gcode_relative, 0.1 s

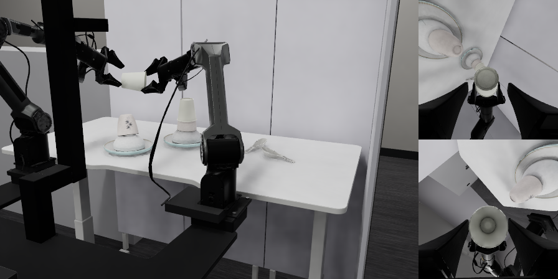R 363 138 245, 0 91 -41, -67 -30 -68, 76. L 307 218 270, 74 -37 -55, 66 30 69, 75. Camera -818 -645 426, 88 40 -27, 42 -91 1

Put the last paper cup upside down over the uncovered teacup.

T1 G91 G1 X0.0 Y0.0 Z0.0 A0.0 B0.0 C0.0 S74.3
T2 G91 G1 X1.7 Y-1.5 Z-2.2 A0.0 B0.0 C0.0 S74.4
